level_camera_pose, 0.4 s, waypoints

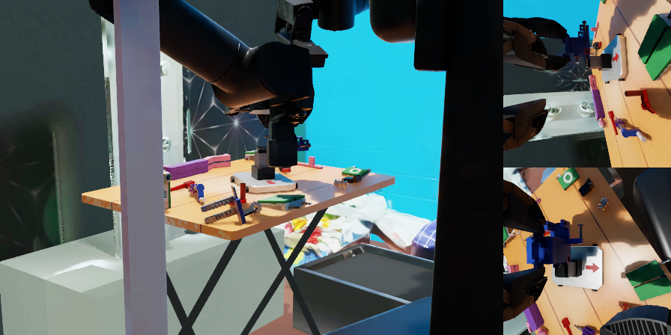R 64 178 1371, -8 96 25, -94 1 -33, 53. L 3 133 1229, -25 27 93, -97 -4 -25, 50. Camera 311, 0 20 98, 100 0 0
R516544593492596525406501467053 L501533557475527593403496475050

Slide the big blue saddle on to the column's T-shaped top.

R514544592492596525406501467012 L501533557475527593403496475051
